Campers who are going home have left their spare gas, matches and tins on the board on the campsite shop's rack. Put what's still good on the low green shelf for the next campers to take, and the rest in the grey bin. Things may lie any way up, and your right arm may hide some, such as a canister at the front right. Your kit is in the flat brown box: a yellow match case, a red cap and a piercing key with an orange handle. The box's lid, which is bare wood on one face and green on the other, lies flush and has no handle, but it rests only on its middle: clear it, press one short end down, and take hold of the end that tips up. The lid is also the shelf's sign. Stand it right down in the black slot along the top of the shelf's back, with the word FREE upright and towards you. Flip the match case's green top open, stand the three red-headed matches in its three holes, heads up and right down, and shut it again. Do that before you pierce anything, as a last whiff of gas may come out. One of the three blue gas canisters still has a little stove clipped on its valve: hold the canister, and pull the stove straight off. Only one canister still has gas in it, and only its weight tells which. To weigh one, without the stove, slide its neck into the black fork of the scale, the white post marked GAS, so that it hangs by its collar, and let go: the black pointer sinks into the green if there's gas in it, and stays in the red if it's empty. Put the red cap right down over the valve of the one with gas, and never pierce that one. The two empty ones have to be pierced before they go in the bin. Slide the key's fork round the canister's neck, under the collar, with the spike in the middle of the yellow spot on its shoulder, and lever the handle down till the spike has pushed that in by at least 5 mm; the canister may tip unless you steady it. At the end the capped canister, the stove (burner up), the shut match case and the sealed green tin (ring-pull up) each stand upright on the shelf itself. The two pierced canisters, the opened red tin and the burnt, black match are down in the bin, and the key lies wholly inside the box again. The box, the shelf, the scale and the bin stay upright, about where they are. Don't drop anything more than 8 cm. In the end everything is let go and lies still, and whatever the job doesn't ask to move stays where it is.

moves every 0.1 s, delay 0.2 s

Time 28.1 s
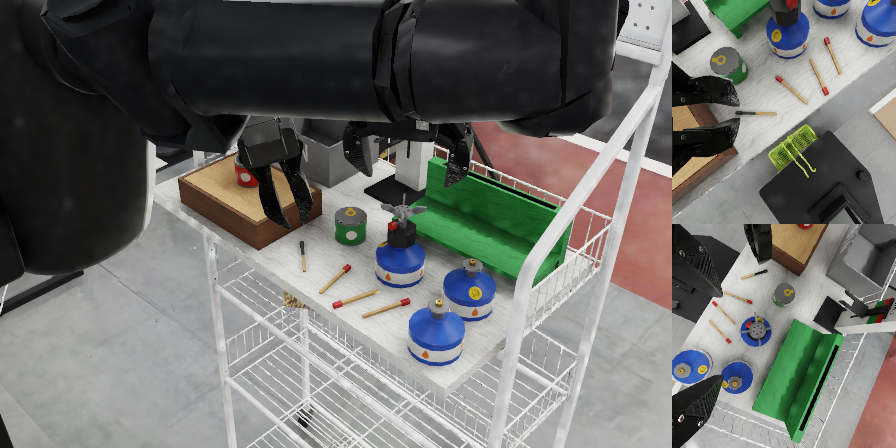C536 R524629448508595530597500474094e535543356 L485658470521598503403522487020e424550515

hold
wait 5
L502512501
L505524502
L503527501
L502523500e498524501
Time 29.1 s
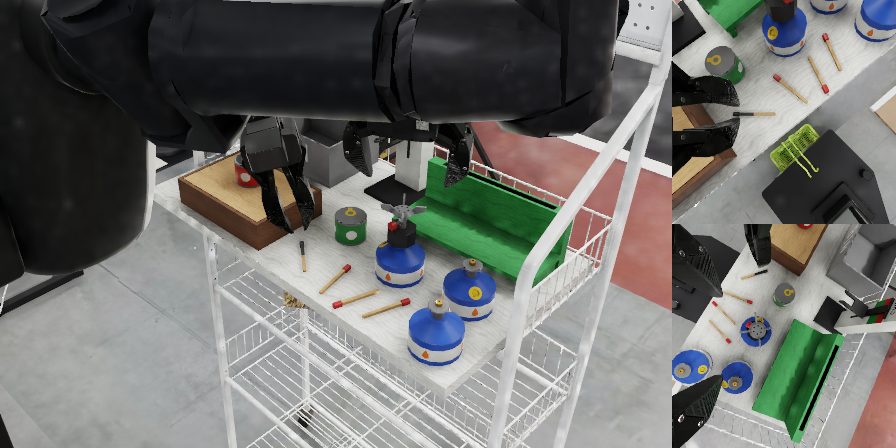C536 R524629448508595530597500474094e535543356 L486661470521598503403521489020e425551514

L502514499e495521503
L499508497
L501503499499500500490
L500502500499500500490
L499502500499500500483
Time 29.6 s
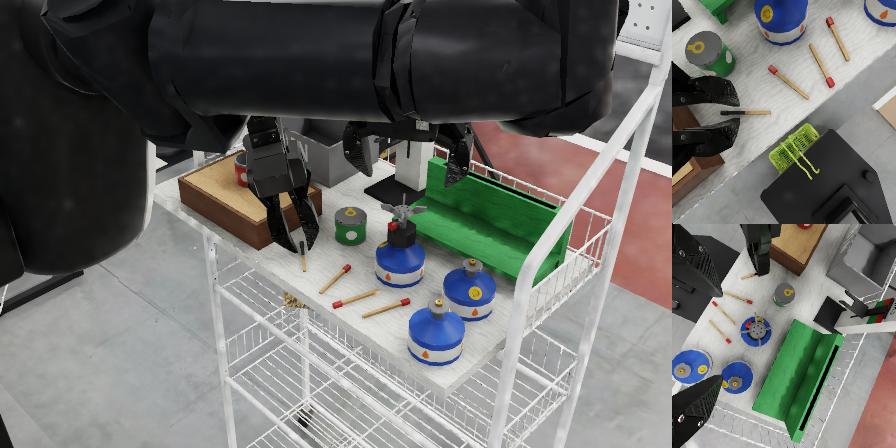C536 R524629448508595530597500474094e535543356 L487669470521598503403521490018e425559514

L499501499500500500487e497506502
L499501499500500500494e497506502
L499501498
L499501498
hold
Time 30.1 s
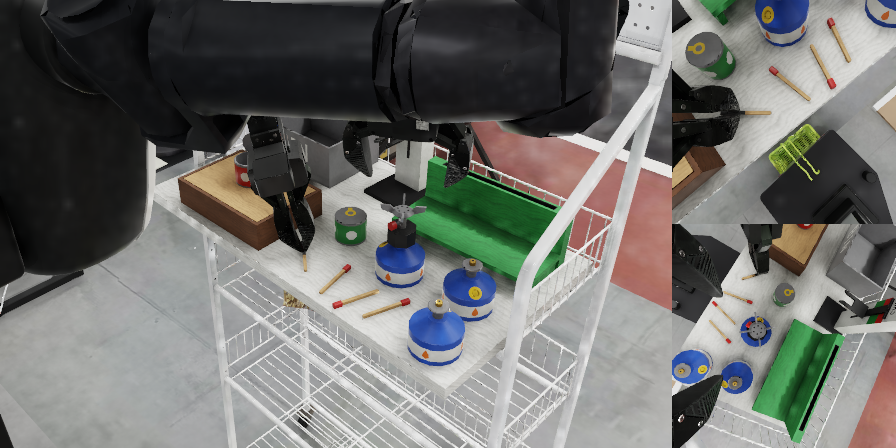C536 R524629448508595530597500474094e535543356 L488670471521598503403521490004e425560514

L499486502
L499471504
L504474505
L505476510500502498496
L501473516e483484512
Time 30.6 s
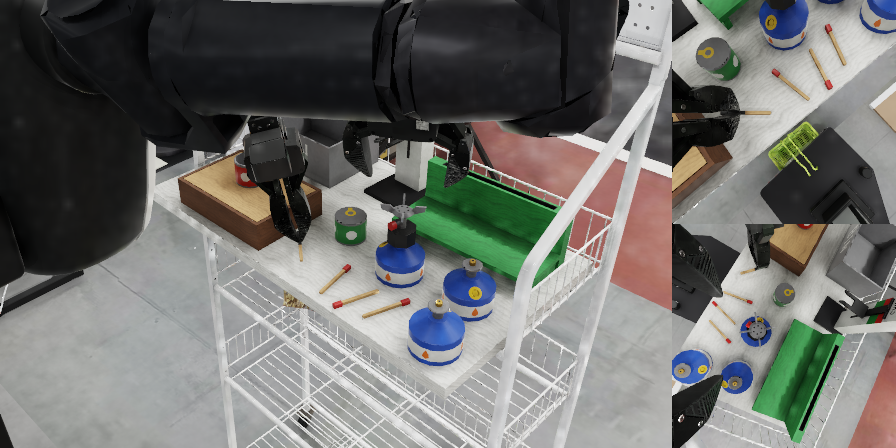C536 R524629448508595530597500474094e535543356 L487664471520598502403520490004e423556516

L505470521501501499496e483485511
L504473520501502499496
L504473524501503499496
L504472529501503499496
L504482520
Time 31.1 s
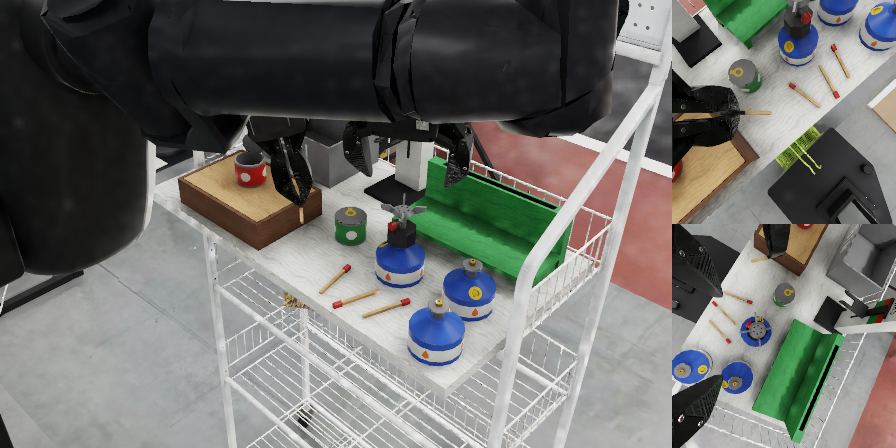C536 R524629448508595530597500474094e535543356 L487651478520598501402520493004e415548520

R490501510502503499491 L504489524501502499496
R480503521505507498491 L502491530500504500496
R473505522505507499492 L504489541502503499496
R474505521504506499479 L503493539502503499496e479500508
R476505522504505499482 L502497539501503500496e481504508
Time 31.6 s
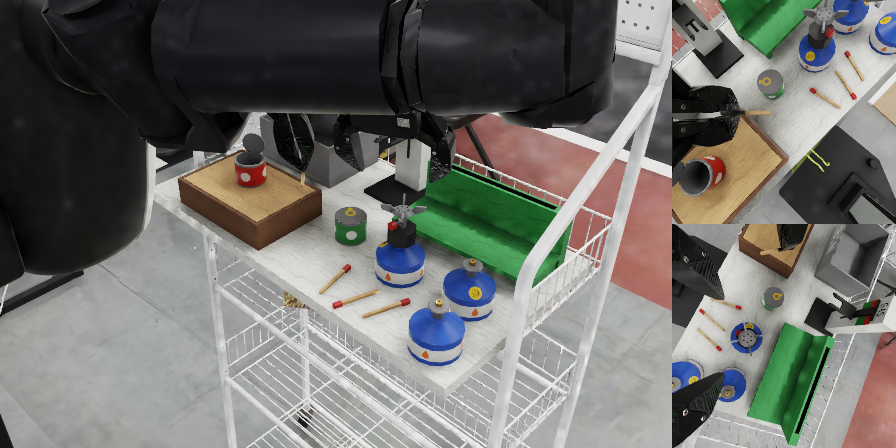C536 R519629454513593534594499467088e536543359 L488644491520598499402520500004e406541524

R475505522504505499486 L502500539500503500496
R484503514503503499494 L502500527
R487507513502502499500 L501500528501502500496
R488511517503505498500 L502499532500505499496
R483513518503504499500 L502499542501503499496
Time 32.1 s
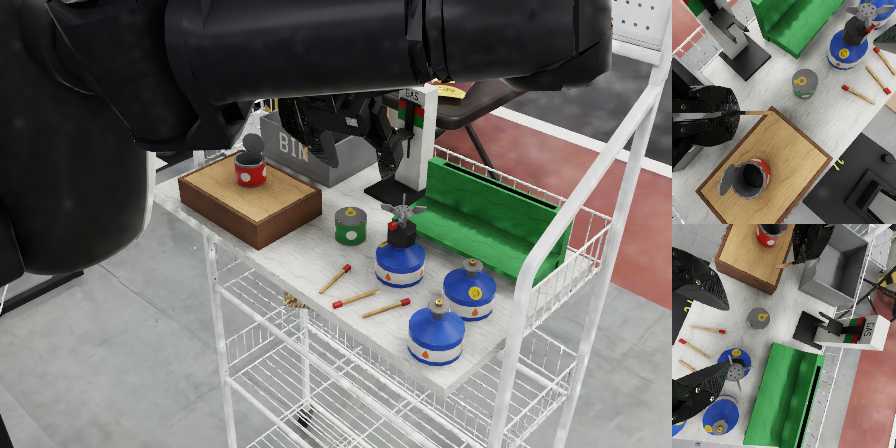C536 R509632464518590539591500459069e538543371 L488643507520598498402521506004e399541526

R488509511 L501500529
R495515509502502500500 L501501527501502500496
R499523512502503499500 L501501532500504500496
R497530510501503499500 L501500541501503500496
R499519507 L500501529
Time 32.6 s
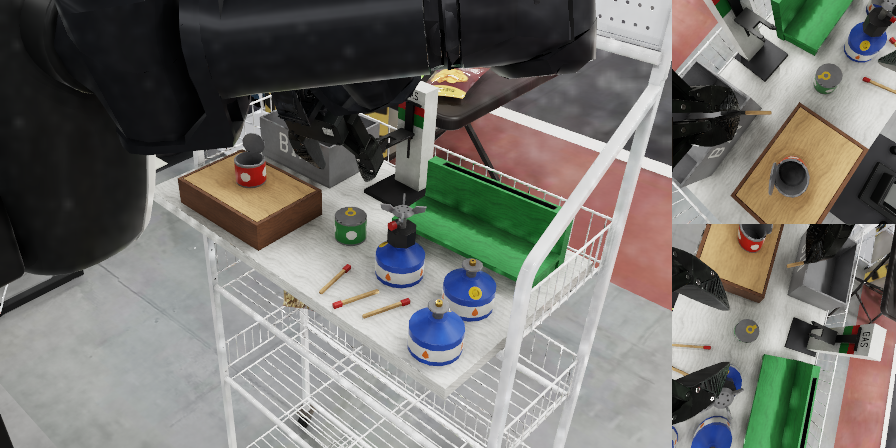C536 R503639472522588542588501453069e539547383 L489642522521598496403522513004e396543527

R500518504 L500501524501502501496e501510501
R503517507501502499500 L501501522500503501496e503511500
R502518505 L503500523501501499496
R502515503 L502500518501502500496
R502512504 L501500514
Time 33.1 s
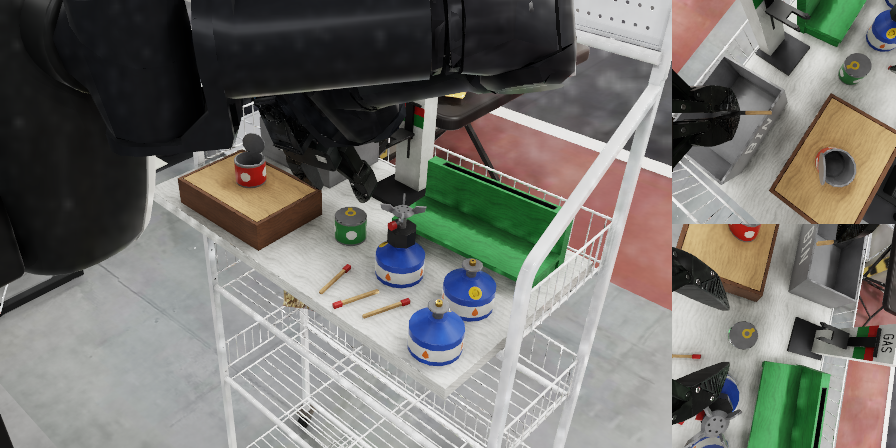C536 R502649476524587543587500451069e539553390 L489642536521598496404521518004e397546528

R501509503 L501500512
R501507503501501500500 L500500510501501500496
R502506503 L500501509
R501506502 L501501509
R501506503 L501500508500501500496
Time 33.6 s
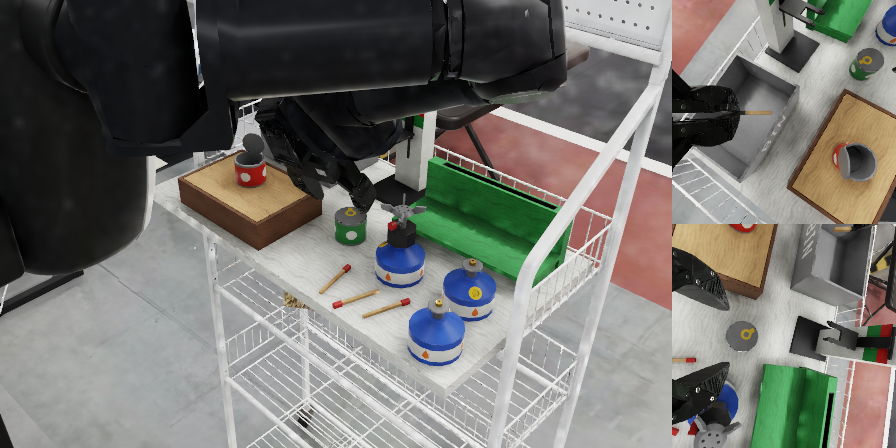C536 R503654477524587543586500450069e539556393 L489642542520598496404521520004e399548527

R501506503 L501500508
R502504502 L501500507
R502502501 L501500503
hold
hold
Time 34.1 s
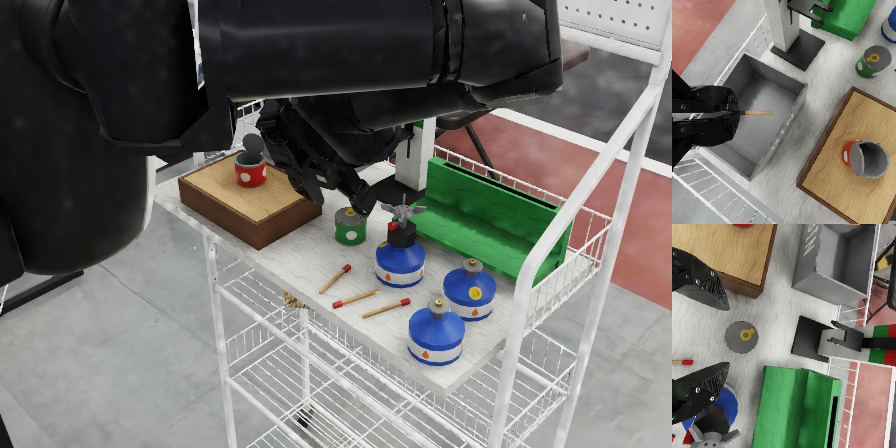C536 R503657478525587543586500450069e538558394 L489642545520598495405521521004e401549527

hold
hold
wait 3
R504511506501501500500 L500507499
R508521511 L501514499500499500496
R508522509 L500526499
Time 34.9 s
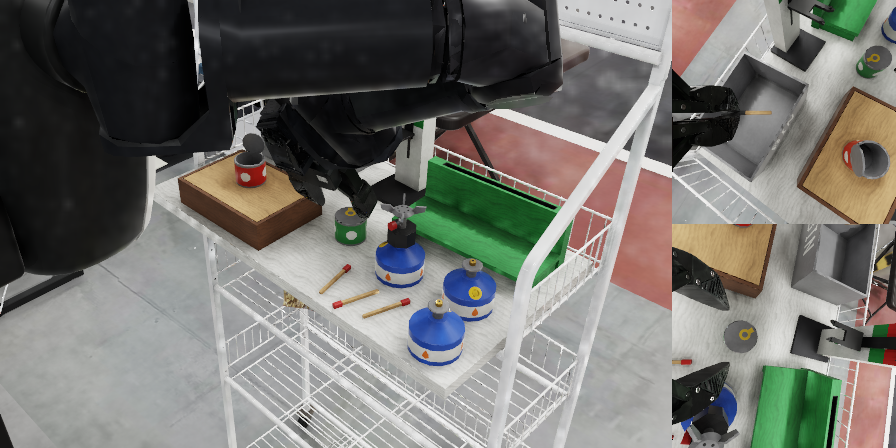C536 R503657479525587543586501449069e538558395 L490643545520598495405521521004e401550527

R507517508 L499534500
R504510505 L498525500
R502506502 L498525500
R501503502 L501530501
R501502501 L498525498
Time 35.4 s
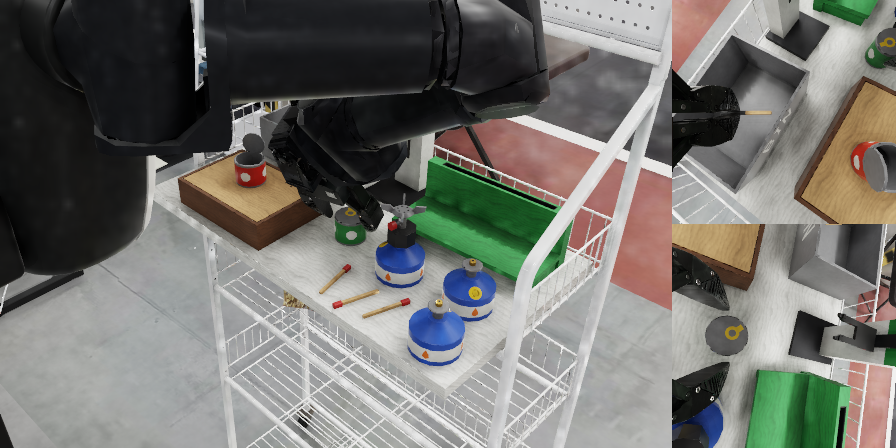C536 R506666483525587543586501449069e537562399 L490654545521598496404521520004e404555526

R501501501500500499486 L498516499
R500501500500500499486 L500512501
R500501500500500500460 L499509500500500500514
R500500500500500500460 L499504499500500500510
R500500500500500500460 L500500500500500500507
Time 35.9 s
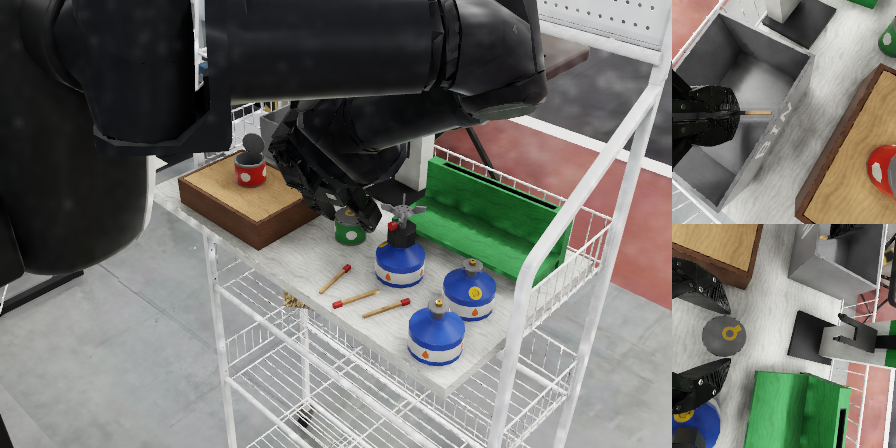C536 R506666483525586544586501449055e537563400 L490664545520598496404521520005e406560525

R500500500500500500460
R500500500500500500460
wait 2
L497485501
L494470502
L498474504e485490506
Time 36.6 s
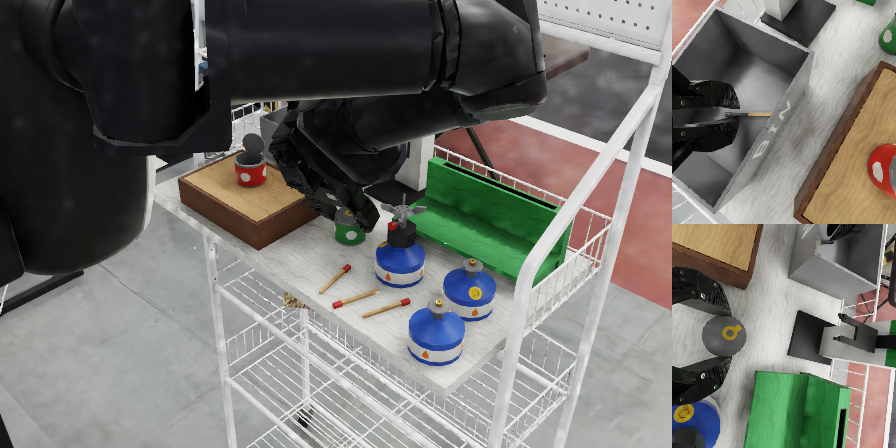C536 R506666483525586544586501449051e537563399 L489664544520598495404520521012e406560525

R501485499 L498472501e483491506
R503469498500501500490 L493467496
R509455501501503500490 L492458491503499500509
R513452499501504500490 L490455484505499501509
R516456498501504499490 L489466474504501501518
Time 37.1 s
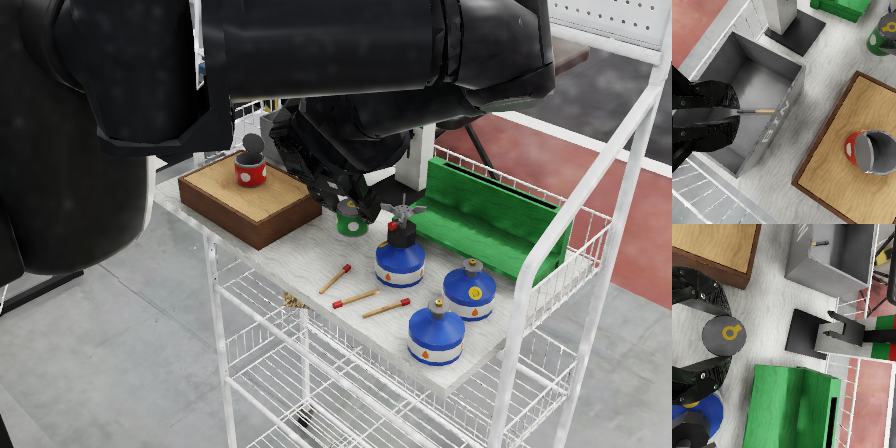C536 R507659482526587542585500447051e538559396 L485649544519598496404519520013e397553528

R515462497501504499490 L489477474505501501515
R514465497501504500490 L487484473505501502510
R509476499 L492489483503501501500e490497501
R513480499502504499490 L491494481504500502512e492500501
R518480494501506500490 L487498473505499502512
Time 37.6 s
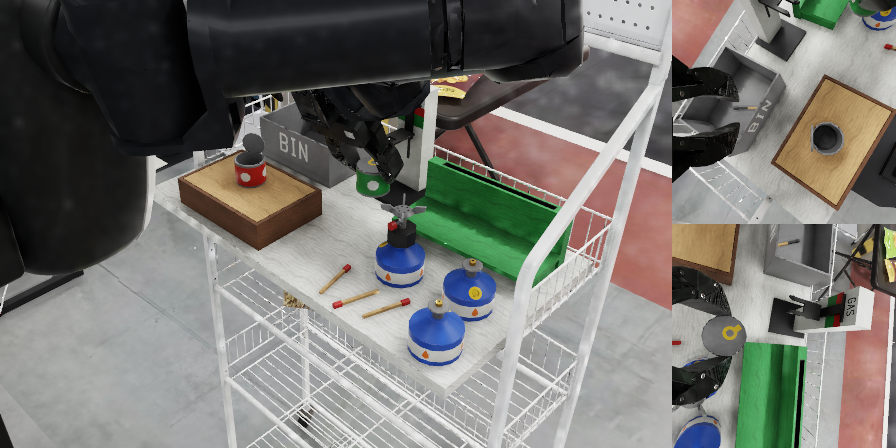C536 R515641480529587540581500441051e539549387 L480636532516599505403515522032e388543529

R522475494501506500490 L484499464505502503509
R514482497501504499490 L489498480504501502500
R519490496501506499490 L490501479504501502512
R527494491500508500490 L487503474506500502512
R534493490500510500490 L484505466506501503509
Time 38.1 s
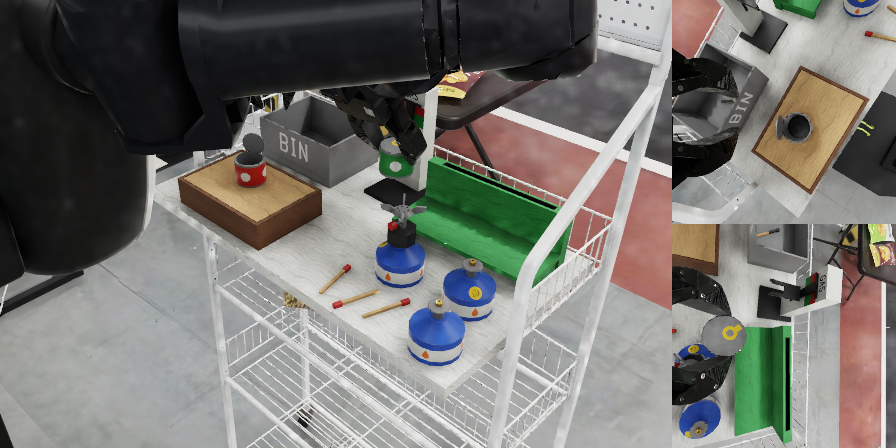C536 R523632477533586538575500434051e539546380 L474635521512599513403509522045e386542529

R521495494500506500490 L490503480503501502500
R522497494501506500490 L492508483503501501513e507507500
R530498490501509500490 L491513483504499501513e512510499
R537498488500511499490 L487519473503501503510
R523498493500507499490 L492512484502501502500
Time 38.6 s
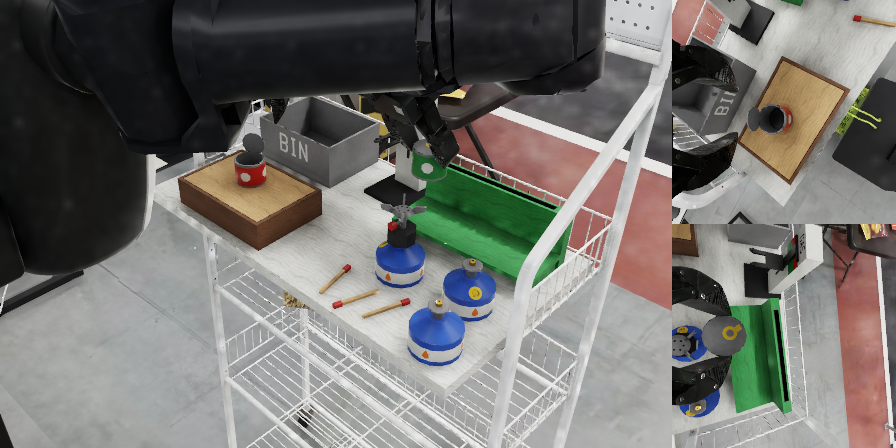C536 R536631472537587533565501424051e539546374 L468638510509597521403504522060e390542529

R523499494501507500490 L494509489501501501500
R530500490501509500490 L496508494502499501500
R537500488500511499490 L495510490
R522499494500507500490 L497506494
R520506494501506500490 L498502498
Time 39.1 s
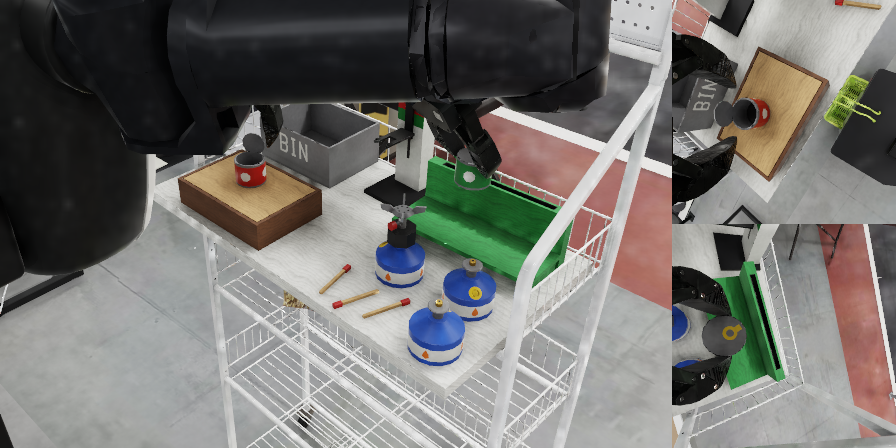C536 R551632467542587526553500415051e539547369 L465644503506597525403500522067e396545528

R526514492501508500490
R528518489500509500490
R523522491500507499490
R520527494500506499490
R518529493499505500490
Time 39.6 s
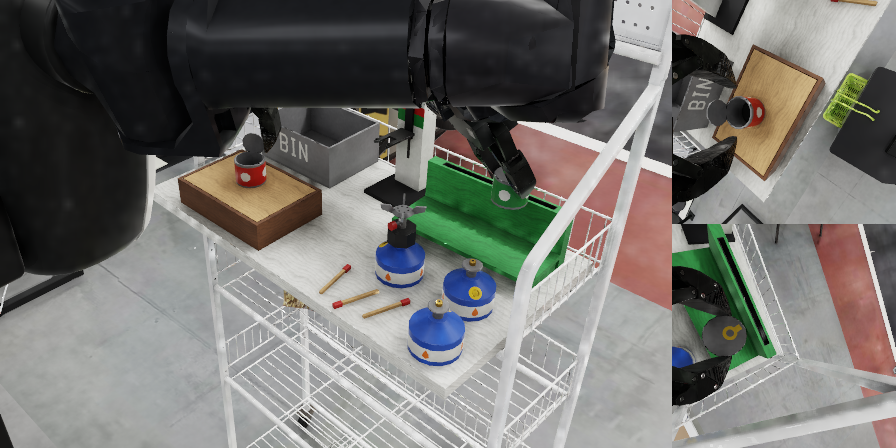C536 R563637463546586521541501409051e539549369 L464645502505597525403500523067e397545527

R513518495500503500490
R509515497500503500490
R507516499
R506517498500502500490
R506513498
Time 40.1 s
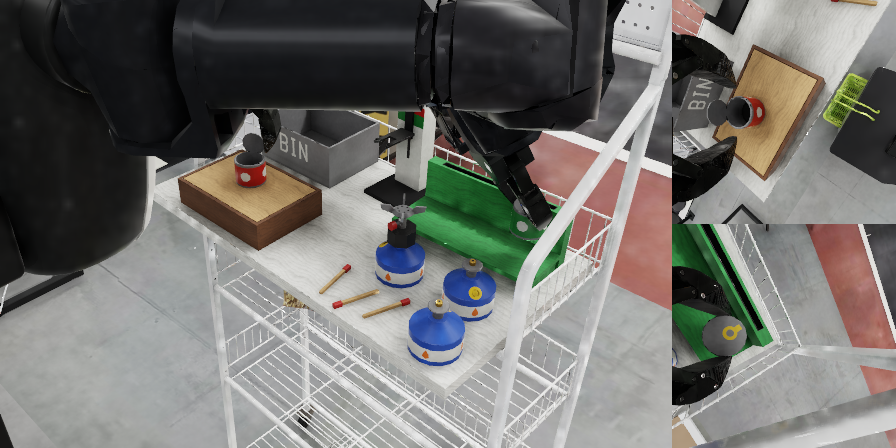C536 R570649461547587518534500406051e539552372 L464644502505597525403500522067e397546527

R505510499
R504507500
R503507501
R501507501500501500490
R501507500
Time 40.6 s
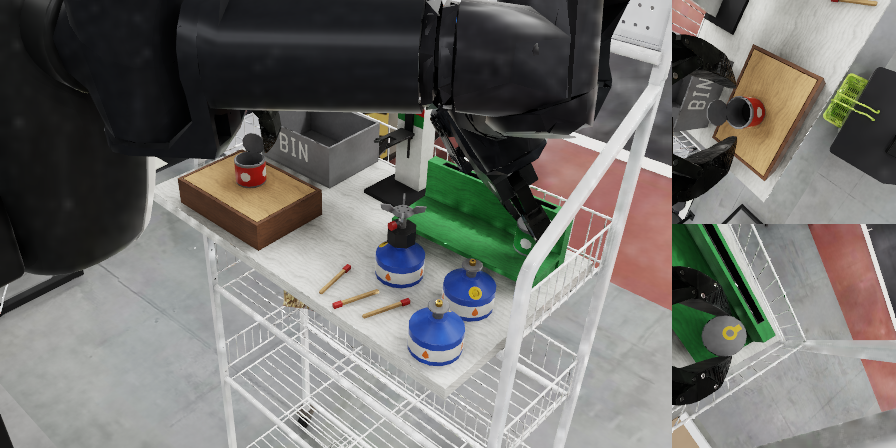C536 R572655460547587517533500406051e539555374 L464644502505597525403500522067e397546527

R501506500
R501504501
R501502501
hold
hold
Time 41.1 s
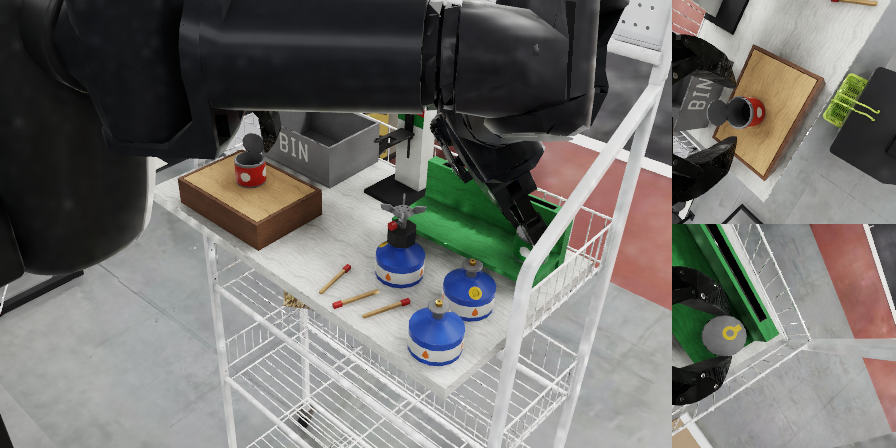C536 R572658460547587516532500405051e540556375 L464644502505597525403500522067e397546527

R501499501
R501499501
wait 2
R501502501 L501512503
R501504502 L501524506501501500500
R500504501501500500514 L498526506
R500502500501500500510 L499522504
R493488497500500500508 L500513503
R485475494 L499507501
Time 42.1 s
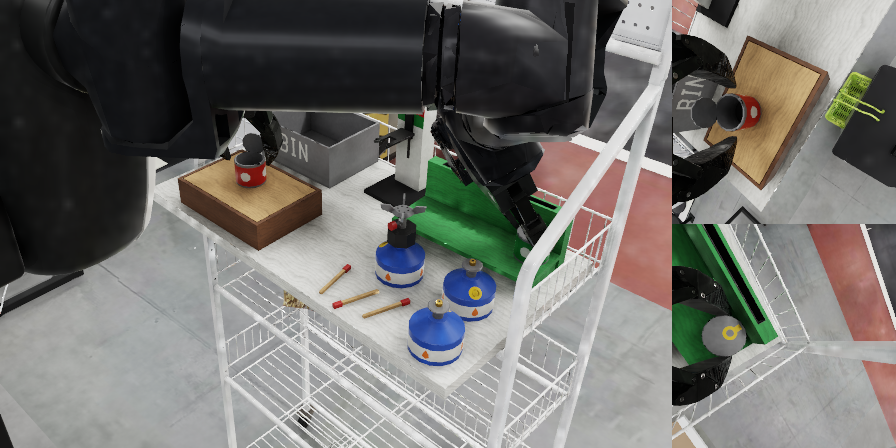C536 R573659461548586517532501405054e540556376 L465652504506596526403500523067e398549527

R487478499 L501503500
R490484501 L501502500500500500486
R490485497 L500501500500501500486
R494489499 L500501500500501500460
R496496501 L500500500500500500460
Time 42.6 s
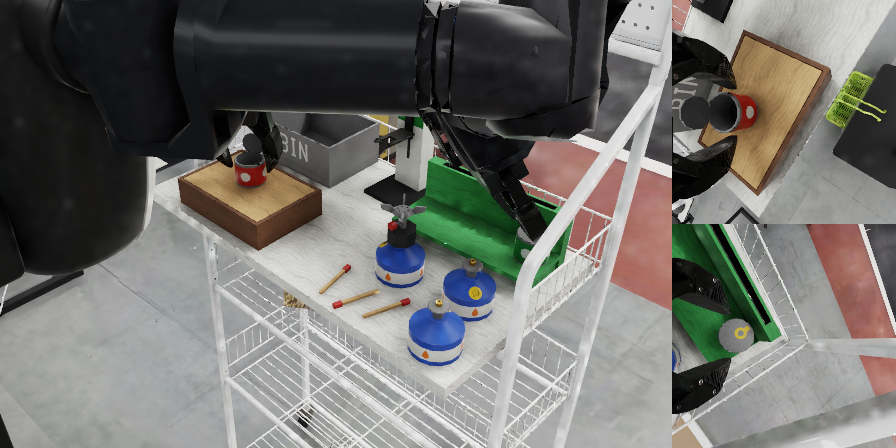C536 R568651458548586517532501405059e539554371 L465655505506596526403500523062e399551527

R498500500 L501500500500500500460
L500500500500500500460
L500500500500500500460
L502486502
L504473505500501500490
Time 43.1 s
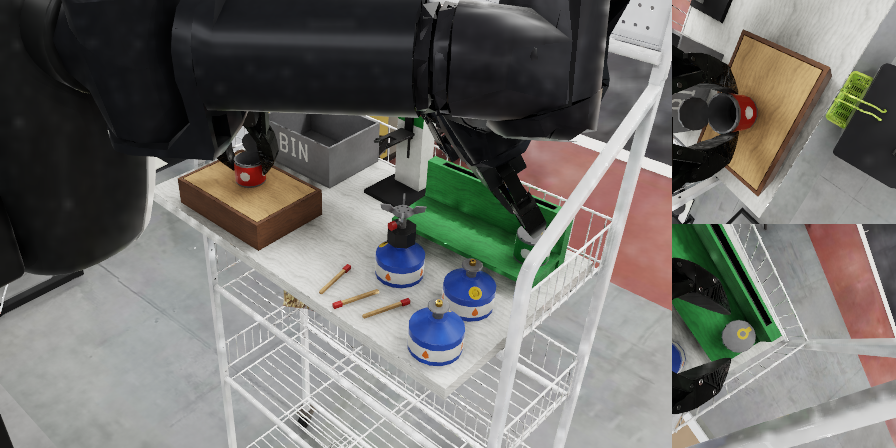C536 R567649458548586517532501405059e539553370 L465655505506596526403500523050e399550527

L514470515500503499490
L519476522500505499490
L516483521
L517487521501503500490
L519489524500505500490
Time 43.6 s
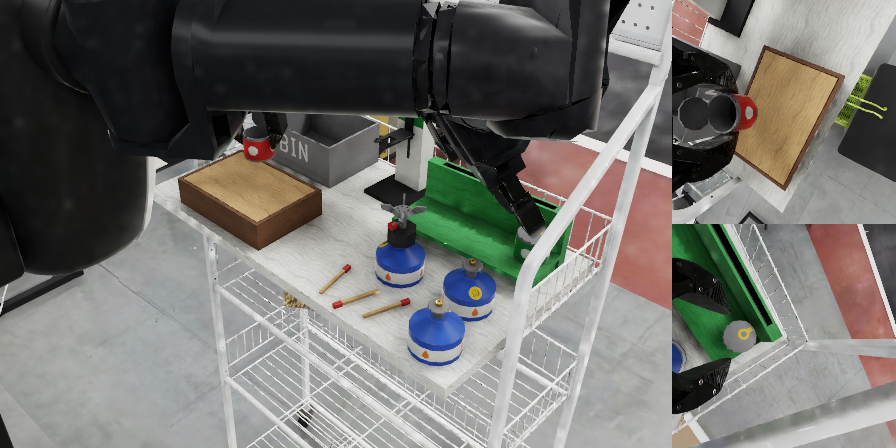C536 R567649458547586517532501405059e539553370 L469645510507597525404500528050e395545528

L523487530501505499490e499499500
L515491520e499502500
L515495519500503500490
L519497523499505500490
L524495530500505499490
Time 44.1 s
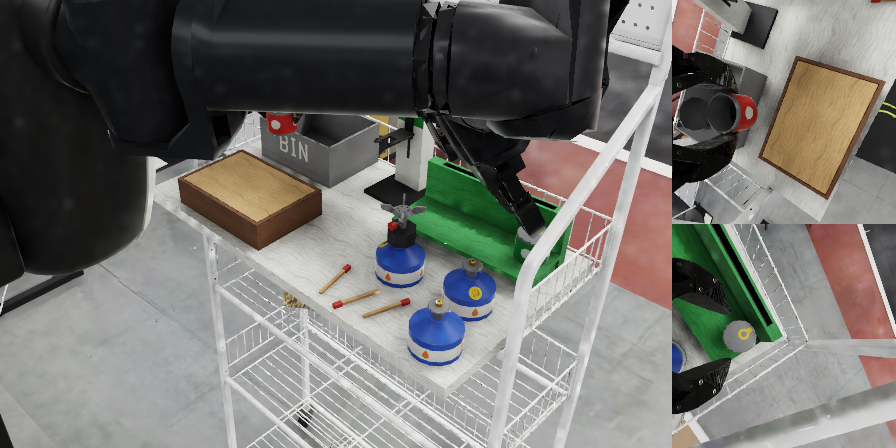C536 R567649458547586517532501405059e539553370 L478640521509596525407499536050e396543528

L514497518
L513502518500503500490
L519506522500505500490
L522505530501504500490
L513504518500503500490
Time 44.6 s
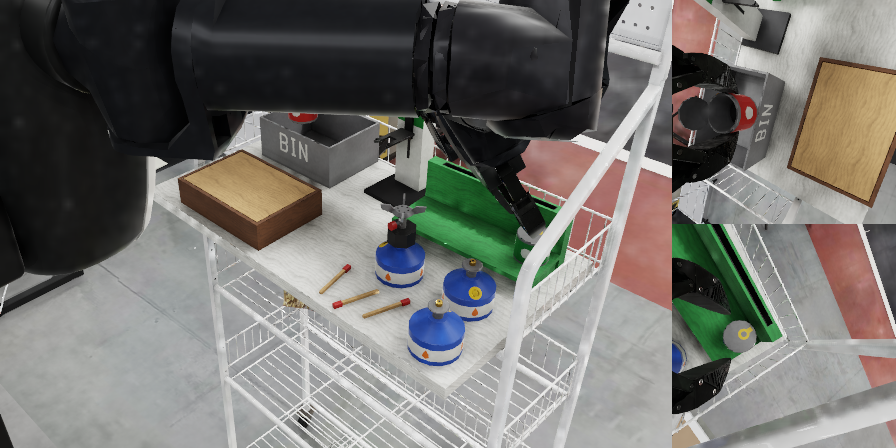C536 R567649458547586517532501405059e539553370 L487640532511597523410500544050e400543526

L511504516500503500490e510509497
L512506516500504500490
L513505516500502500490
L510504513500502500490
L508503510
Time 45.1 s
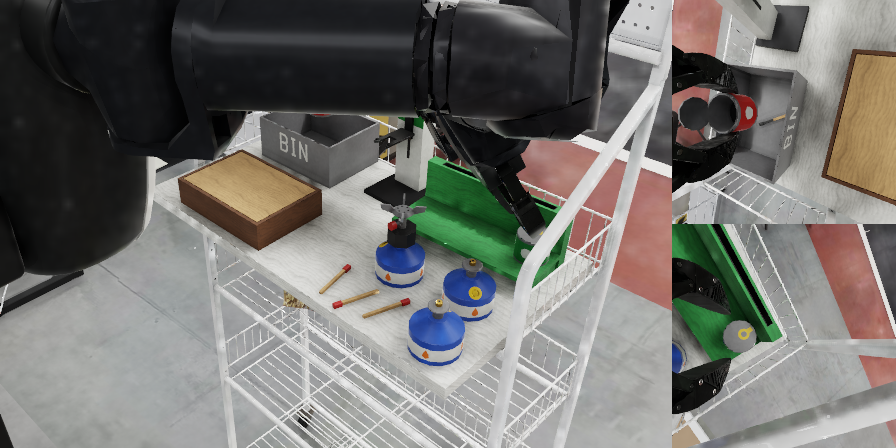C536 R567649458547586517532501405059e539553370 L494642542513597522414500551050e407547524

L505503508501501500490
L505503506
L504503505500502501490
L504502506
L504502507
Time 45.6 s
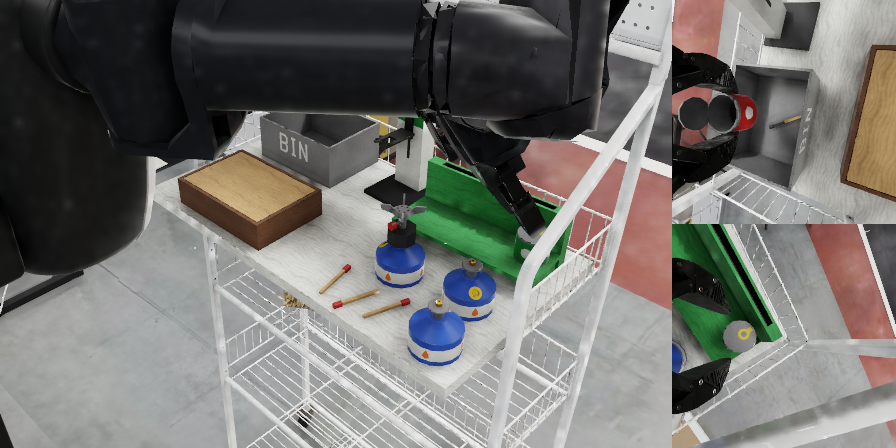C536 R567649458547586517532501405059e539553370 L498643546514596522415500553050e412548522

L504503506500501500490
L502502503
hold
Le498505501
Le498505501
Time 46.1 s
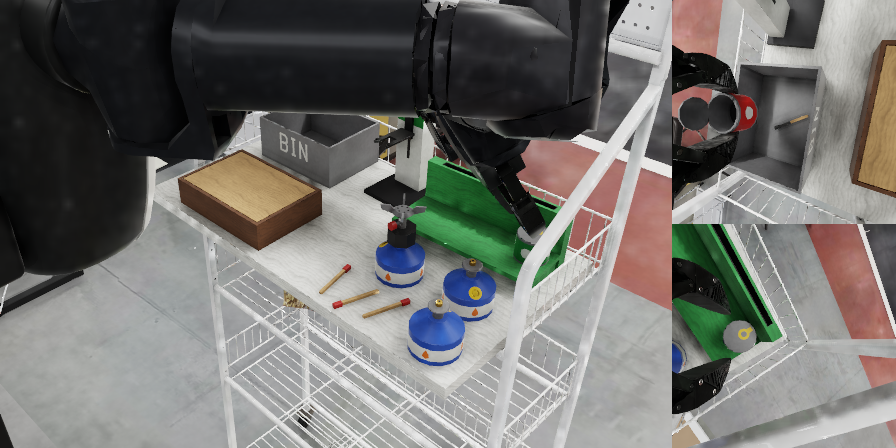C536 R567649458547586517532501405059e539553370 L500644549514597522416500554050e415550520

hold
hold
hold
hold
hold
hold
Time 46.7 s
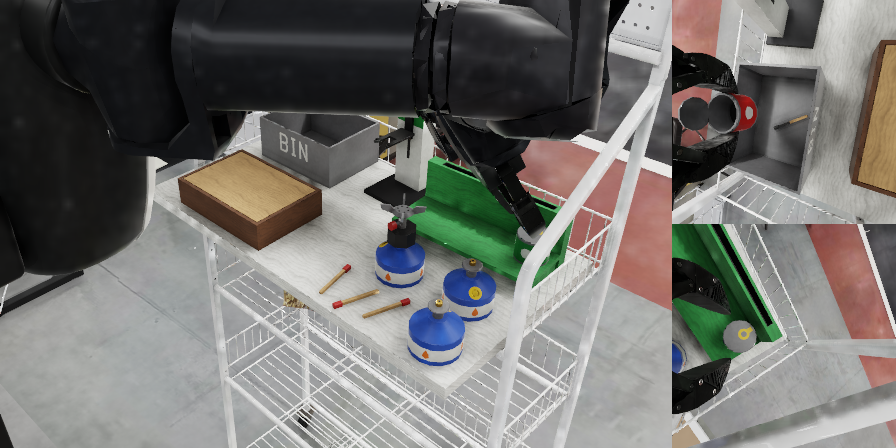C536 R567649458547586517532501405059e539553370 L500644548514597522416500555050e415551521

hold
hold
L500507500498500501490
L499514499496500502490
L500526498497500502490
L500534498
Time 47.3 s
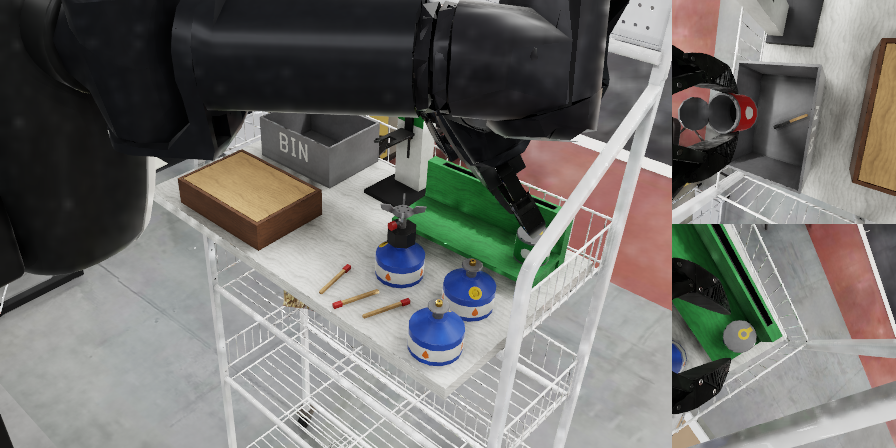C536 R567649458547586517532501405059e539553370 L499645549513597520416500555050e416552520

L499526498
L499525499
L501530501
L499524499e503519495
L499515499e501515497
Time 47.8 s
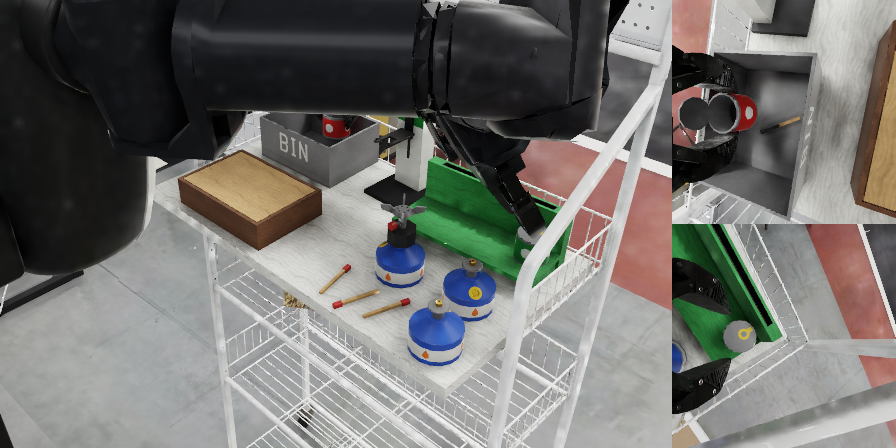C536 R567649458547586517532501405059e539553370 L500659548512598518416500555050e421559517

L503511498
L501508498500500500514
L501503498500500500510
L501501499500500500508
hold
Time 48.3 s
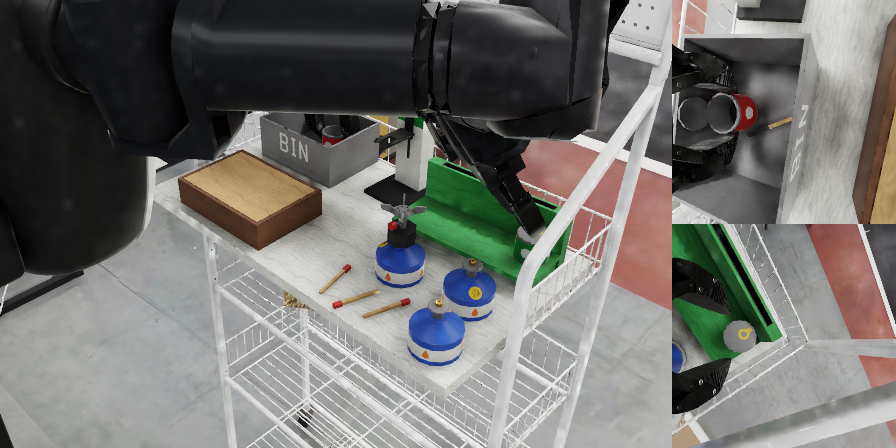C536 R567649458547586517532501405059e539553370 L499666548511598519416499555053e422565515

hold
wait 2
L498485497
L497471494
L499462494499499498500
L499463492
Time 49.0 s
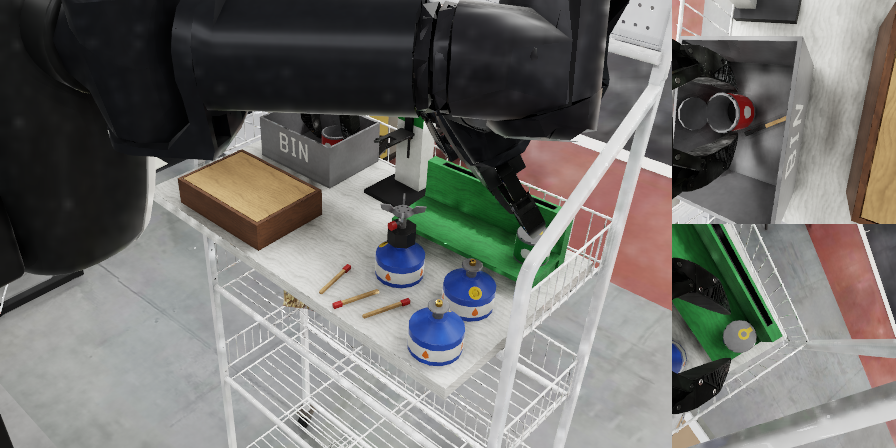C536 R567649458547586517532501405059e539553370 L498663547510598519416498555058e420564517

L498472486497496499506
L499479479494493499506
L498488471490491499515e485505508
L498493467489488498512e484509507
L498499462487486498523
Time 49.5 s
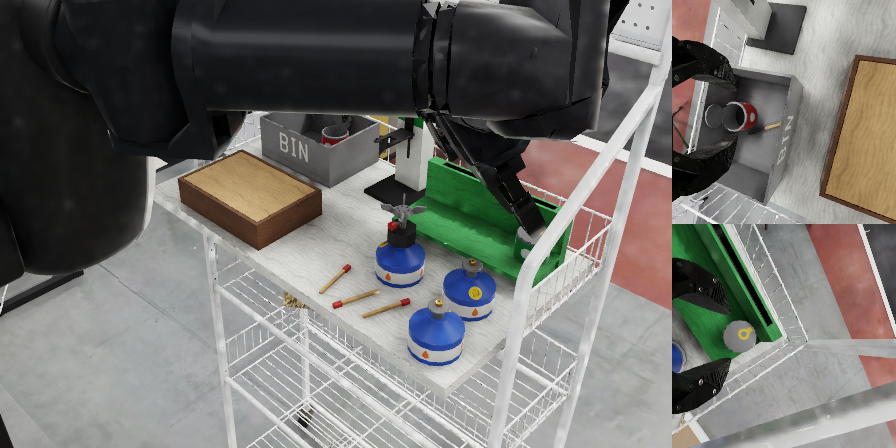C536 R567649458547586517532501405059e539553370 L497649539510599513412503547064e412557522

L496499462487487499518
L497498464488487499513
L497498463488487499506
L496499462487487499500
L496499463487487499500
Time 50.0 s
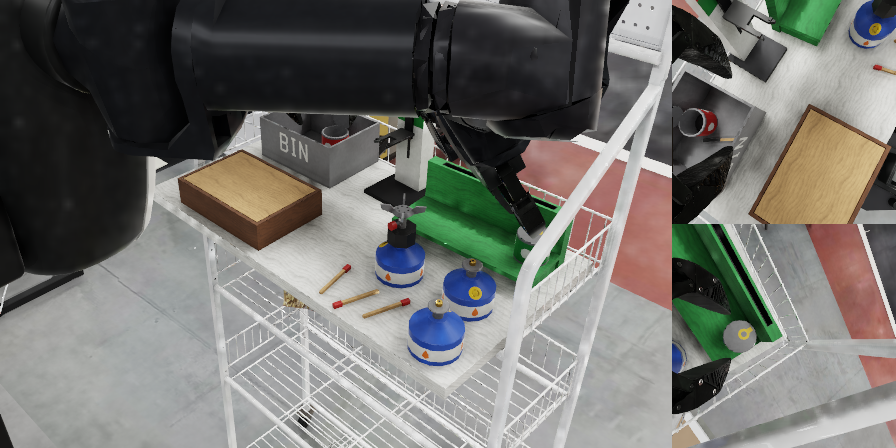C536 R567649458547586517532501405059e539553370 L496648521512599494403513522089e404561525

L498499464488487498500
L499499463488487498500
L504502464487487499500e494519498
L510505465487487499500e499522496
L515508467488487499500
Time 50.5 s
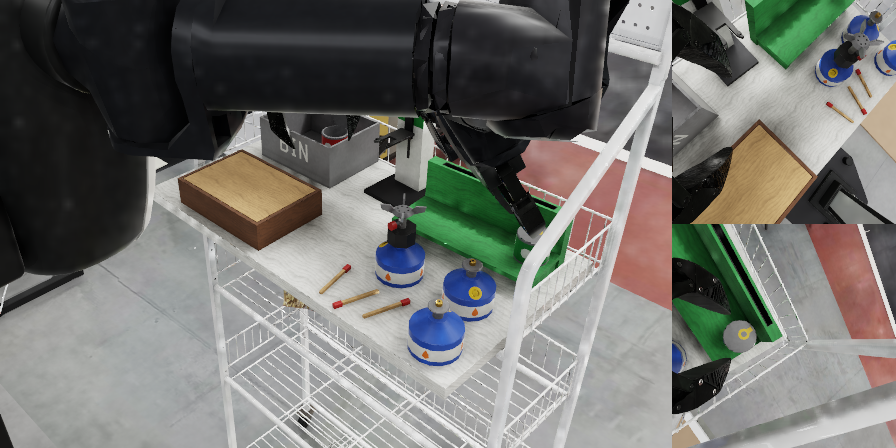C536 R567649458547586517532501405059e539553370 L495648503519595476402518493090e399567526

L518508468488488499500
L512505479492493499500
L512506481493492499500
L518508476490488499500
L512506478492493500500
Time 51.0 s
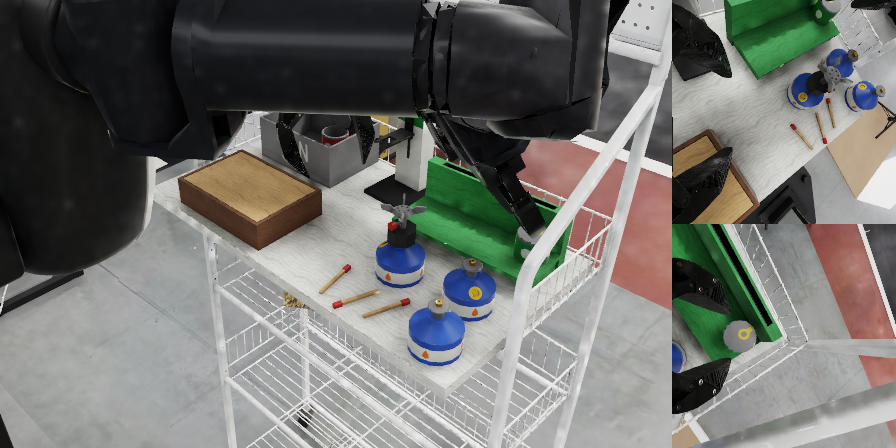C536 R567649458547586517532501405059e539553370 L502652488527589463406516470090e401576523

L512507480492492500500
L518507477490488499500
L511507480493492500500
L511506481493492499500e503521488
L516505480491490499500e503524486
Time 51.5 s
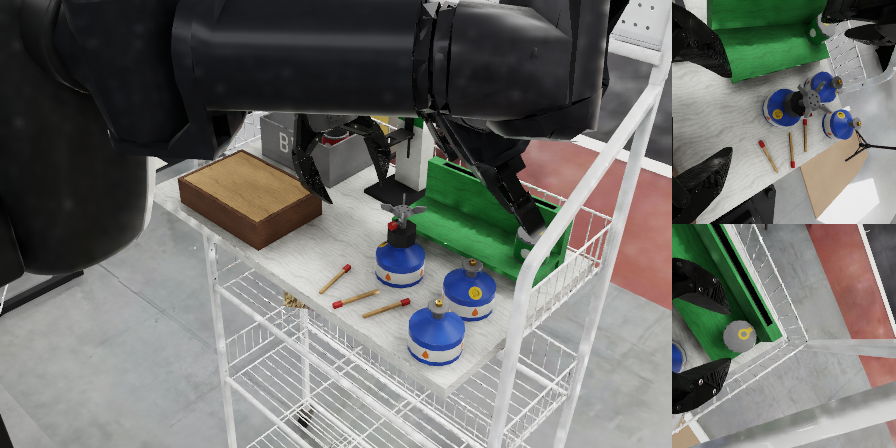C536 R567649458547586517532501405059e539553370 L510656477535582455413511452090e404584519

L512507478491492500500
L511505484494493499500
L509504488495494499500
L507504488495496500500
L506503492496496500500
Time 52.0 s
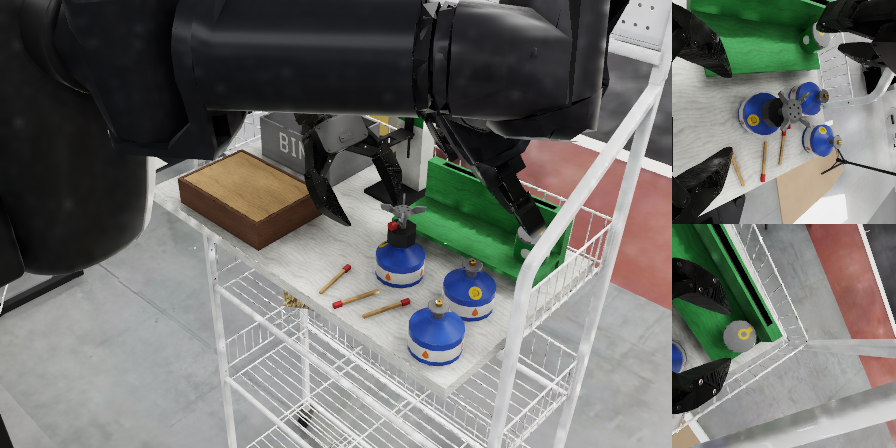C536 R567649458547586517532501405059e539553370 L517658468543575451421506439090e406593513

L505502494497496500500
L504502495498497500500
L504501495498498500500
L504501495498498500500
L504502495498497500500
